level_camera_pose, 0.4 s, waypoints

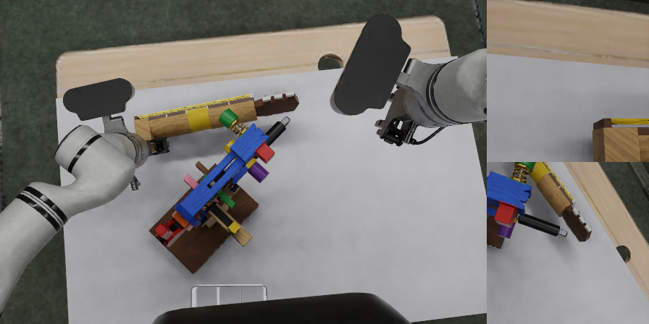R 189 674 197, -3 98 20, 40 -17 90, 30. L -168 943 209, 3 97 25, 98 -8 18, 26. Camera 1018, 0 98 19, 100 0 0
R547669299497598520540483590030 L458736302503597525598492518026

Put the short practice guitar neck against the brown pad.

R548669299497598519540484590030 L459732305504597525599492514000
